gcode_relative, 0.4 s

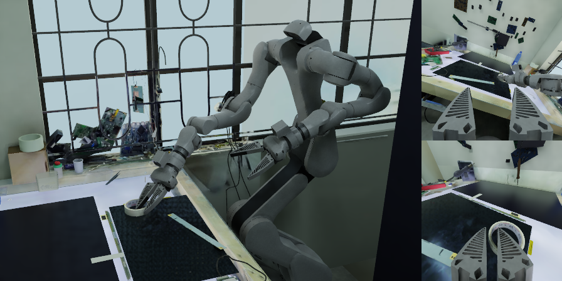R 696 180 25, 68 47 -56, 57 -82 0, 28. L 353 257 173, 92 -1 -38, 12 -94 32, 119. Camera 955 1633 814, -31 -89 -34, -94 33 0

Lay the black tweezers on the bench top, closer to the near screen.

T1 G91 G1 X0.1 Y-2.4 Z23.9 A0.1 B0.1 C-0.2 S31.4
T2 G91 G1 X0.0 Y0.0 Z0.0 A0.0 B0.0 C0.0 S118.6
